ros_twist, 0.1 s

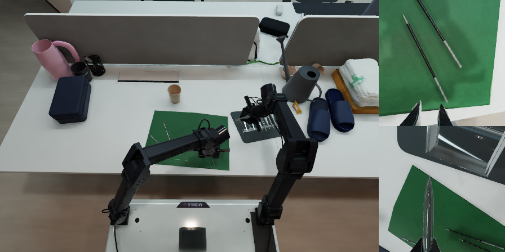R 419 -237 117, 23 44 -87, -85 -35 -40, 9. L 253 -83 75, 16 -17 -97, -11 -98 15, 17. Camera -102 11 958, 49 0 -87, 0 -100 0

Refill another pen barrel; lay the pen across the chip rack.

right_twist: {linear: {x: 0.033, y: -0.079, z: -0.008}, angular: {x: -0.38, y: -0.19, z: 0.58}}
right_gripper: {position: 0.000}
left_twist: {linear: {x: 0.002, y: -0.021, z: -0.018}, angular: {x: 0.21, y: 0.01, z: 0.48}}
left_gripper: {position: 0.018}
